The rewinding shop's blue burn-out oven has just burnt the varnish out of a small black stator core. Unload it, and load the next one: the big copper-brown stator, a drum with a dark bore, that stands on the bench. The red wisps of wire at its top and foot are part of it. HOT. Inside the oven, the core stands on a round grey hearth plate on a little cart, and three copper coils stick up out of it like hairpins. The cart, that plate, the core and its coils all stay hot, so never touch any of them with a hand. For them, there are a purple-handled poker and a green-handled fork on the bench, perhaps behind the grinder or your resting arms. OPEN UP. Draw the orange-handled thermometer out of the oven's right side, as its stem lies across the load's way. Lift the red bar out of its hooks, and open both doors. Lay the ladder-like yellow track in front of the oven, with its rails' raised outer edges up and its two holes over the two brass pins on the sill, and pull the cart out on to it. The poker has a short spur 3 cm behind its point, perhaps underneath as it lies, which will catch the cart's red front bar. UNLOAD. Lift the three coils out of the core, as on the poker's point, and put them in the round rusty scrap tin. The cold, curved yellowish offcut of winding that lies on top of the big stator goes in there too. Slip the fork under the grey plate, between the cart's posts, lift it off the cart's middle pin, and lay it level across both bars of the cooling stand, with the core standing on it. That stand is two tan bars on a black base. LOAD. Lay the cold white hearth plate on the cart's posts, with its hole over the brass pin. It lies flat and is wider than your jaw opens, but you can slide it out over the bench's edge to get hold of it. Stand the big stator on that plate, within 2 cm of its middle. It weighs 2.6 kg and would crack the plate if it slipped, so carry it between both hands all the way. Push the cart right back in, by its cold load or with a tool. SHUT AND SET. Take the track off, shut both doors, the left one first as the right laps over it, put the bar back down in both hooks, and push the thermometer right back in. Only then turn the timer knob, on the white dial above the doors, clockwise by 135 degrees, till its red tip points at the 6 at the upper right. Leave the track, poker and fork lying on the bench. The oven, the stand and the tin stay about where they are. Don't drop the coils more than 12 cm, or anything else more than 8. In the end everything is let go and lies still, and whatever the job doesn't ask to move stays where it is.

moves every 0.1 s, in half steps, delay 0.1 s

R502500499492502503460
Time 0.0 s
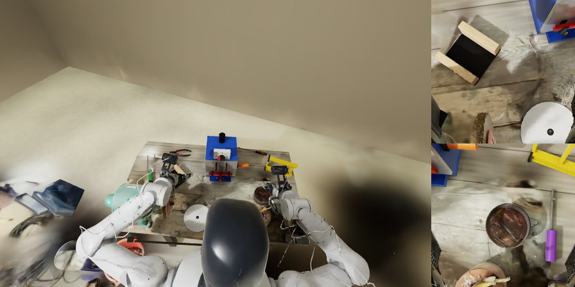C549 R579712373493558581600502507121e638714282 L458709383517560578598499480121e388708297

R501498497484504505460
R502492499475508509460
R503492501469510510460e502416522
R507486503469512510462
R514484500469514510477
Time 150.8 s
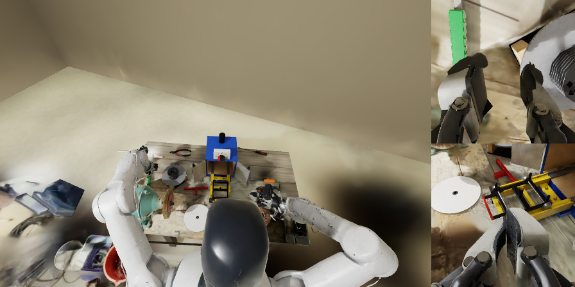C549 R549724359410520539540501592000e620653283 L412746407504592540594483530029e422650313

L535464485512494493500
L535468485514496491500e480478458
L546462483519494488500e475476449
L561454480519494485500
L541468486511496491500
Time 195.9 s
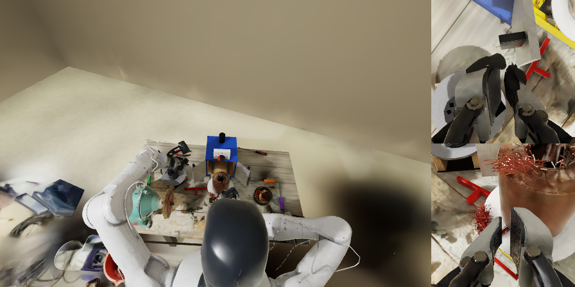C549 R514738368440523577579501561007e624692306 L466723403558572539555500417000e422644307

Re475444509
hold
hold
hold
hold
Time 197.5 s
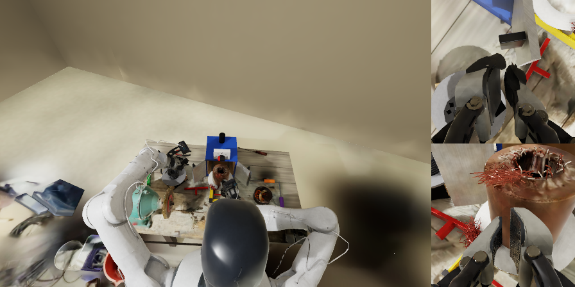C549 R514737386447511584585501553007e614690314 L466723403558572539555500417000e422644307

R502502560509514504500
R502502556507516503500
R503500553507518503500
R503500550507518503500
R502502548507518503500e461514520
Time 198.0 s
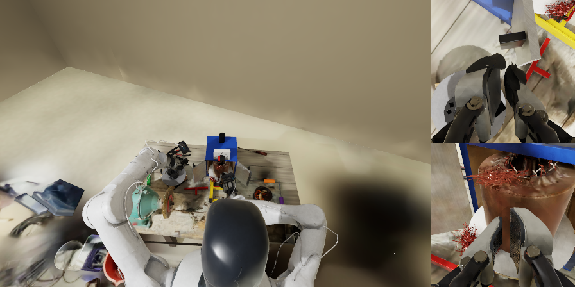C549 R514737400459503591591500541007e606696319 L466723403558572539555500417000e422644307

R501502547505518504500e458512520
R501500547506518501500
R501500547506518501500
R501500547506518501500
R501500547506518501500
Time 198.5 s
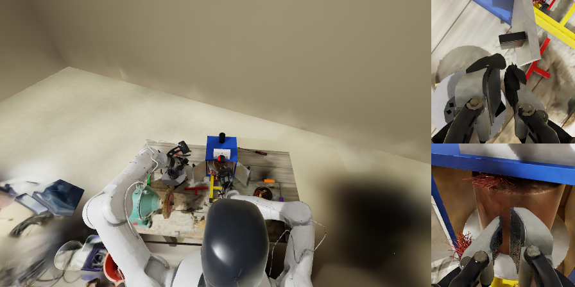C549 R514738412474498596596500526007e597700324 L466723403558572539555500417000e422644307

R502500544504516502500
R502500529504510502500e466500510
R503500524503508501500e469492508
R502498525502508499500
R503496519
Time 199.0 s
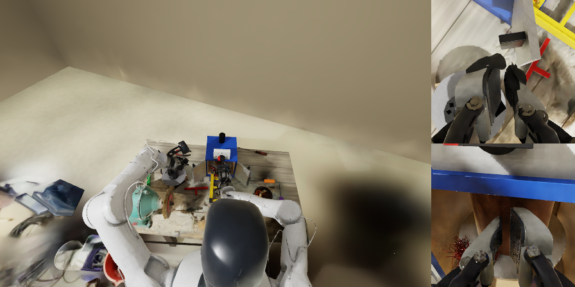C549 R514738420484495599599501516007e588703326 L466723403558572539555500417000e422644307

R502498515
R502502515501502502500
R502502515
R502502515e479484504
R502500515500502500500e477480505
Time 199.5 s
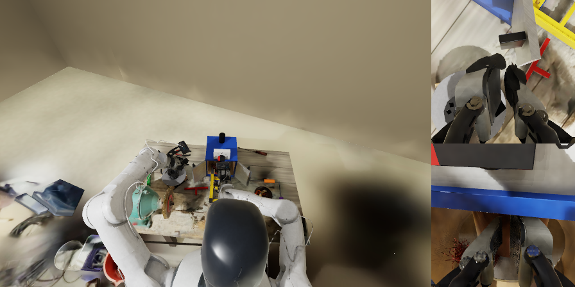C549 R514738423486494599599502514007e586703327 L466723403558572539555500417000e422644307

R503494517
R503496512
R504498507
hold
hold
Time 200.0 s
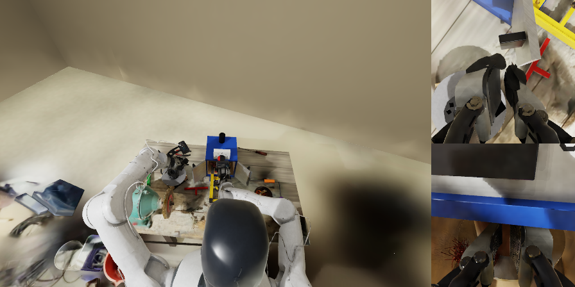C549 R514738426487494599599502513007e584701327 L466723403558572539555500417000e422644307

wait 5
R501498476499494498500
R500498448496484498500
R499500432493478497534
R502502428491478496534
R501502431492478498522
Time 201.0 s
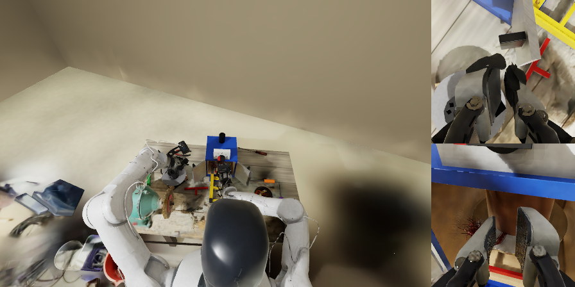C549 R514738415475498597597500525026e591696326 L466723403558572539555500417000e422644307

R501504450491480494505e528446485
R503508467490482488500e515440486
R504506481487478480500
R505512485485476476500
R510510489487476475500
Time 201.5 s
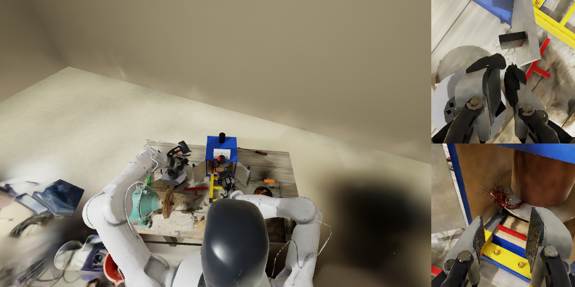C549 R513741404457512589590495544040e597683322 L466723403558572539555500417000e422644307

R507512489485474476500
R508512490485476476500
R509510492485478476500
R506512491485476476500
R506510491487474475500
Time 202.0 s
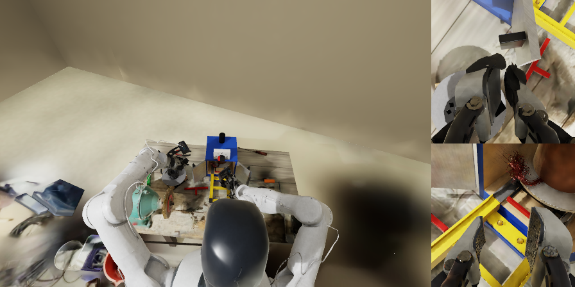C549 R514746400442536573574486566040e597670317 L466723403558572539555500417000e422644307

R509512492486476474500
R507512493486476474500
R505512492485476476500
R505512492485476476500
R505512492485476476500
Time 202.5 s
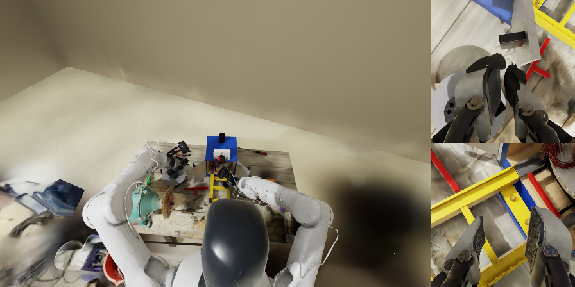C549 R515750396437559551552484584040e592664315 L466723403558572539555500417000e422644307

R505512492485476476500
R505514492485476476500
R505518492485474476500
R505518492485474476500
R503516493486478478500
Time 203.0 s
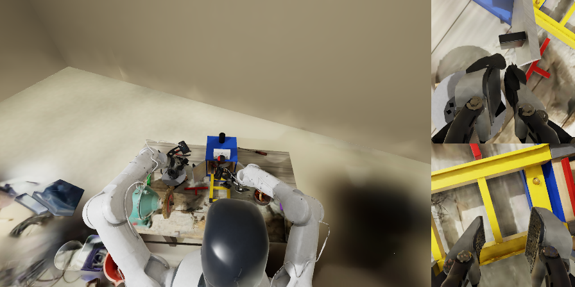C549 R517754392443578525527489596040e585664318 L466723403558572539555500417000e422644307

R501510497493488485500
R501510497494490490500
R502514492490484488500
R501514494490484485500
R501510497495492492500
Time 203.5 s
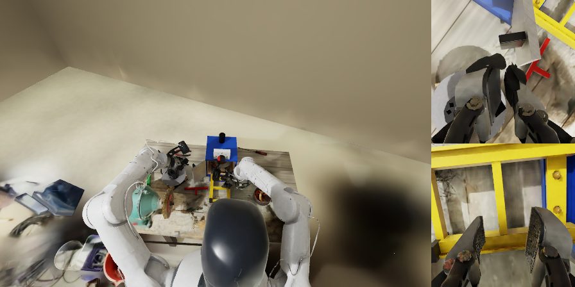C549 R518756390452587509511495599040e578668321 L466723403558572539555500417000e422644307

R501508497495492492500e498524511
R503510493491488489500e492530514
R494504499495494496500
R494502502
hold
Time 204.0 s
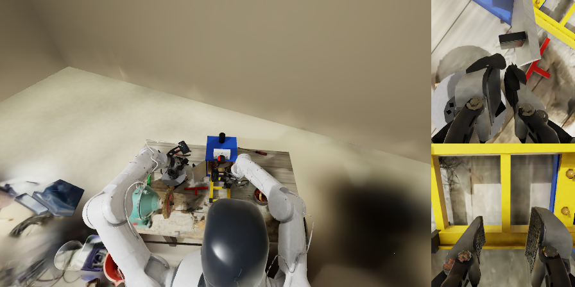C549 R518758390459591502504499600040e574672323 L466723403558572539555500417000e422644307

hold
hold
R492518498
R486530500
R485534498
R493518500
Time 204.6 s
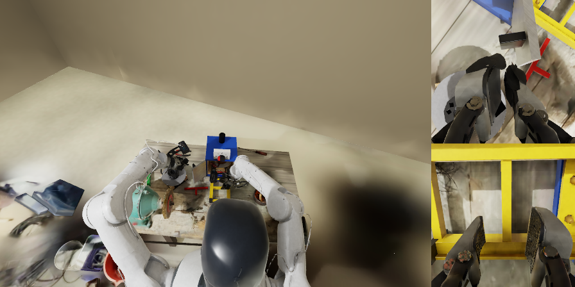C549 R517762389459591502504499600040e574674324 L466723403558572539555500417000e422644307

R496514500e507520507
R494514502e509522506
R491516501
R494512502
R497512502
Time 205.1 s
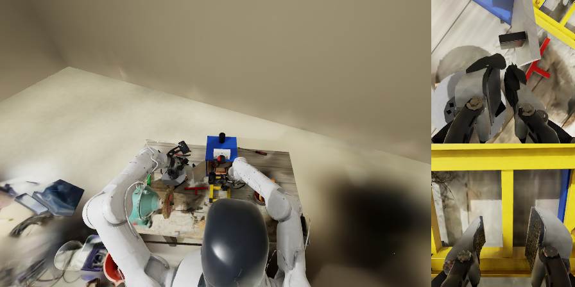C549 R515765389459591502504500600040e574678325 L466723403558572539555500417000e422644307

R494512502
R494514502
R496510500
R498504501500500500461e509512504
R501500502500500500460e509510504
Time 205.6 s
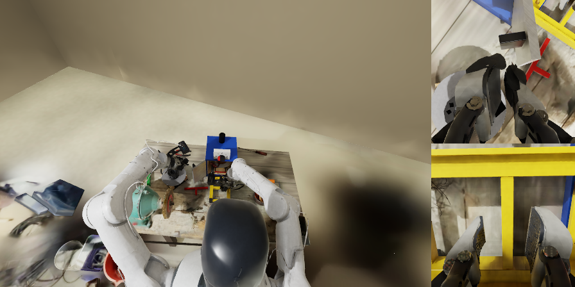C549 R513768389459591502503499600033e573680326 L466723403558572539555500417000e422644307

R501500502499500503474
R500500500498500501490
R500500500498500501490
R500500500500500500490
hold
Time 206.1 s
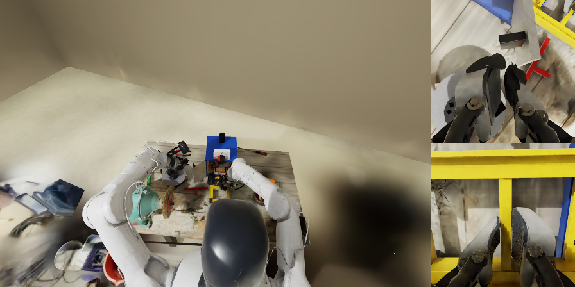C549 R513768390459591502503500600011e574681326 L466723403558572539555500417000e422644307

hold
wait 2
R502496499503498501490
R503494501506498501490
R501484502506500501490
R501474502504500500490
